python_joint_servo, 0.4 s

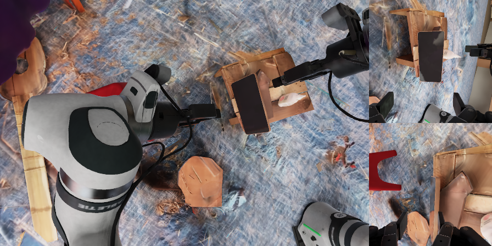R joints 7 -3 0 -127 35 121 -14, 509 -89 280, -1 49 -87, 1 -87 -49, 50. L joints -7 5 17 -128 -55 98 39, 469 125 268, -13 -83 -54, 1 -54 84, 89. Camera 449 258 772, 4 -16 -99, -26 -96 14
right.servo_j([0.116, -0.050, 0.006, -2.214, 0.613, 2.118, -0.243])
right.gripper.move(0.050)
left.servo_j([-0.125, 0.080, 0.299, -2.230, -0.959, 1.715, 0.685])
left.gripper.move(0.089)

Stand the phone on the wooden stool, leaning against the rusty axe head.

right.servo_j([0.118, -0.047, 0.005, -2.206, 0.599, 2.110, -0.230])
